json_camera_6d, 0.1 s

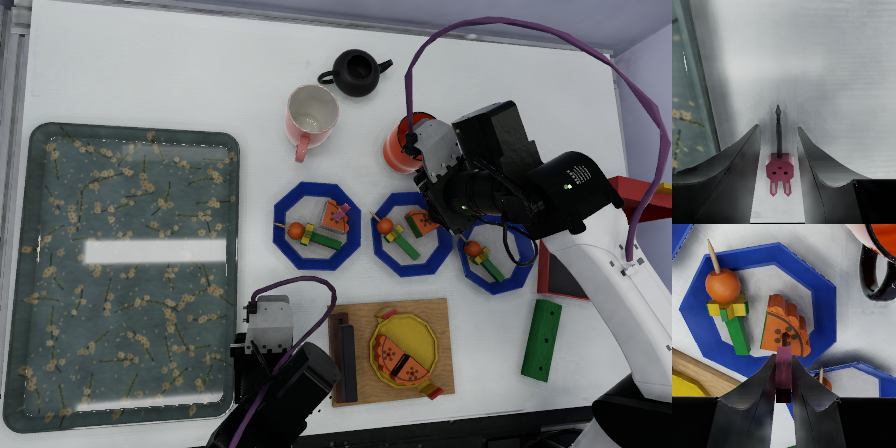R 157 -17 665, -36 -4 93, 73 -63 26, 10. L -117 213 654, -20 -28 94, 98 2 21, 26. Camera 708, 21 -15 -97
{"right": {"position": [0.157, -0.017, 0.665], "rotation": [-0.579, -0.775, -0.252, 0.732, -0.630, 0.258], "gripper": 0.010}, "left": {"position": [-0.117, 0.213, 0.654], "rotation": [0.073, -0.959, -0.273, 0.978, 0.015, 0.209], "gripper": 0.026}}

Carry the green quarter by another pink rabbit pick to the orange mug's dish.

{"right": {"position": [0.155, -0.019, 0.669], "rotation": [-0.567, -0.772, -0.287, 0.734, -0.632, 0.248], "gripper": 0.000}, "left": {"position": [-0.116, 0.213, 0.654], "rotation": [0.073, -0.959, -0.273, 0.978, 0.015, 0.209], "gripper": 0.026}}
